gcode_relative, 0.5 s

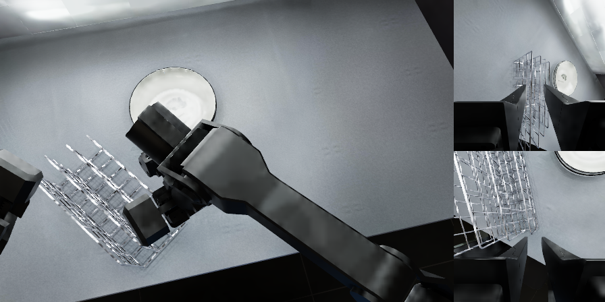R 315 34 140, 10 26 -96, 39 -90 -20, 18. L 350 255 206, 56 -16 -81, 54 -68 50, 24. Camera 155 -1 753, 35 -8 -93, -22 -98 0

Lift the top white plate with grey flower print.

T1 G91 G1 X46.9 Y-13.6 Z-21.9 A5.6 B1.4 C-26.6 S18.7
T2 G91 G1 X0.0 Y0.0 Z0.0 A0.0 B0.0 C0.0 S23.7
